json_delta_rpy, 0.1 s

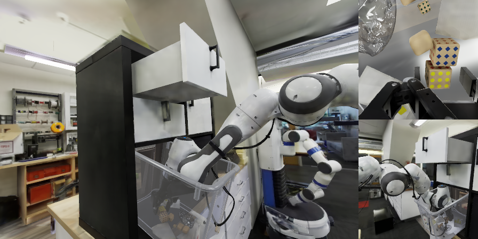R 837 28 35, 39 6 -92, 30 93 19, 57. Camera 370 518 398, 57 -82 5, -82 -57 -6

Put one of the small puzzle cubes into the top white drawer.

{"arm": {"position": {"x": -0.5, "y": -0.1, "z": 0.4}, "grip": 0.66}}
